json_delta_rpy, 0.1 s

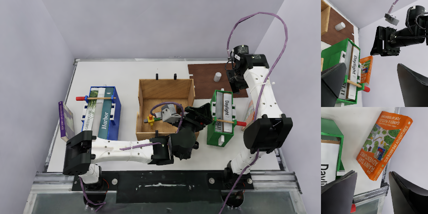R 355 -372 233, 36 -38 -85, 10 -89 44, 49. L 200 -133 318, 97 -25 0, -12 -47 88, 82. Camera -162 15 944, 51 -1 -86, -1 -100 0

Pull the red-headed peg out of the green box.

{"right": {"position": {"x": -5.1, "y": 0.2, "z": 1.5}, "rotation": {"roll": -0.3, "pitch": 1.0, "yaw": 1.6}, "grip": 0.52}, "left": {"position": {"x": -11.6, "y": -6.6, "z": -4.2}, "rotation": {"roll": -1.3, "pitch": 0.1, "yaw": -0.3}, "grip": 0.94}}
